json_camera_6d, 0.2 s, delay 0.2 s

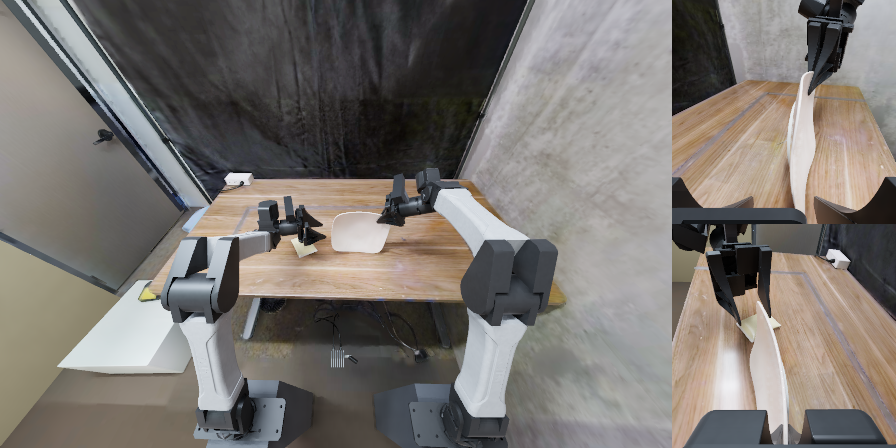R 157 -10 668, -81 15 56, 23 -81 54, 3. L -55 27 703, 96 -12 25, 26 71 -65, 59. Camera 650, -2 -69 -72
{"right": {"position": [0.157, -0.010, 0.668], "rotation": [-0.534, -0.574, -0.621, 0.232, -0.806, 0.545], "gripper": 0.003}, "left": {"position": [-0.055, 0.027, 0.703], "rotation": [0.099, -0.693, -0.714, 0.259, 0.710, -0.654], "gripper": 0.059}}

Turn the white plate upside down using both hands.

{"right": {"position": [0.158, -0.012, 0.671], "rotation": [-0.535, -0.569, -0.625, 0.235, -0.810, 0.537], "gripper": 0.000}, "left": {"position": [-0.052, 0.026, 0.701], "rotation": [0.098, -0.681, -0.726, 0.243, 0.724, -0.646], "gripper": 0.058}}
